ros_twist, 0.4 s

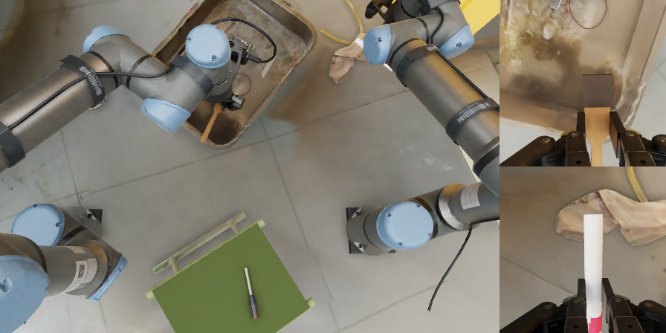R 497 -426 171, 2 1 -100, 76 -65 2, 16. L 312 27 210, 9 -7 -99, -42 -91 2, 23. Camera -57 27 1063, 23 -9 -97, -2 -100 9

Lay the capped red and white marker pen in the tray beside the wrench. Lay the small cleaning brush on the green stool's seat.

right_twist: {linear: {x: 0.011, y: 0.290, z: 0.030}, angular: {x: 0.00, y: -0.07, z: -0.97}}
right_gripper: {position: 0.000}
left_twist: {linear: {x: -0.252, y: -0.001, z: 0.127}, angular: {x: 0.04, y: 0.05, z: 0.07}}
left_gripper: {position: 0.000}
